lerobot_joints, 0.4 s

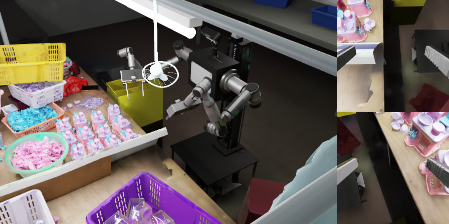R joints 155 -72 -89 -84 65 123 -36, 532 -222 166, 23 63 -74, 94 -34 0, 92. L joints -158 -79 102 -94 -80 126 25, 518 237 275, 0 -62 -79, -100 0 0, 92. Torso joints 444. Base. Camera 1297 1439 1278, -43 -70 -56, -85 52 0
{"right_j1.pos": 154.9, "right_j2.pos": -72.0, "right_j3.pos": -89.4, "right_j4.pos": -84.4, "right_j5.pos": 64.8, "right_j6.pos": 123.5, "right_j7.pos": -35.5, "right_grip.pos": 100, "left_j1.pos": -157.5, "left_j2.pos": -79.0, "left_j3.pos": 101.9, "left_j4.pos": -93.6, "left_j5.pos": -80.1, "left_j6.pos": 125.7, "left_j7.pos": 25.4, "left_grip.pos": 100, "t1.pos": 444.0, "forward.pos": 0.0, "left.pos": 0.0, "turn_left.pos": 0.0}

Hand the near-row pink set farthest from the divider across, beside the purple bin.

{"right_j1.pos": 154.9, "right_j2.pos": -72.0, "right_j3.pos": -89.4, "right_j4.pos": -84.3, "right_j5.pos": 64.8, "right_j6.pos": 123.5, "right_j7.pos": -35.5, "right_grip.pos": 100, "left_j1.pos": -157.5, "left_j2.pos": -79.0, "left_j3.pos": 101.9, "left_j4.pos": -93.6, "left_j5.pos": -80.1, "left_j6.pos": 125.7, "left_j7.pos": 25.4, "left_grip.pos": 100, "t1.pos": 444.1, "forward.pos": 18.8, "left.pos": -7.2, "turn_left.pos": 0.0}
